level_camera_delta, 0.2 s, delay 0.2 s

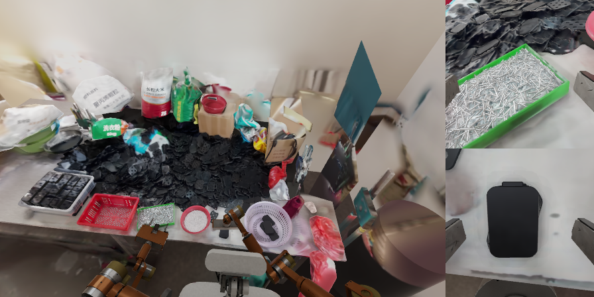R 34 1255 547, -1 97 26, 100 0 2, 74. L -364 1207 552, 11 37 92, 93 28 -23, 84. Camera 1322, 1 71 70, 100 -1 0

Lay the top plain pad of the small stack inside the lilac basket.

R500506500500500500499 L500500500500500500499
